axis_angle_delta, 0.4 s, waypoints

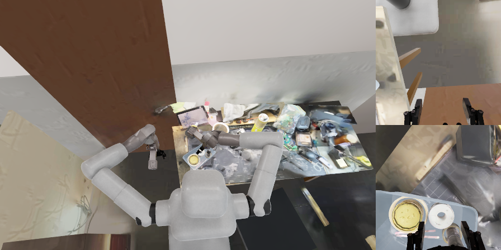R 410 -55 86, 18 16 -97, 68 -73 0, 61. L 359 231 127, -14 1 -99, 3 100 1, 68. Camera -94 43 1344, 49 -1 -87, -7 -100 -2

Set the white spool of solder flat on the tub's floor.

right position: -0.1 0.0 2.5; rotation: 0.22 0.23 0.95 0.1; gripper: 6.0
left position: 0.0 0.0 0.0; gripper: 6.8
